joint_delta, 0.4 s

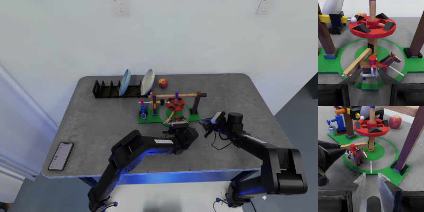R joints -4 82 34 13 -42 -27, 365 -212 110, 65 62 -44, 70 -71 2, 21. L joints -60 125 78 10 -57 -32, 380 -77 79, 93 3 -36, 3 -100 -1, 21. Camera -106 49 832, 63 -3 -78, -4 -100 1

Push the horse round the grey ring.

R625475426654719664499 L537356324552560536499
